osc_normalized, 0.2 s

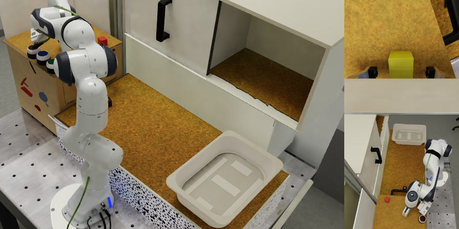R 512 -265 235, -1 2 -100, -89 46 2, 80. Camera -886 638 1258, 47 -59 -65, -74 -67 6

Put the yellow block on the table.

[-0.002, 0.003, 0.002, 0.000, 0.000, 0.000, -1.00]
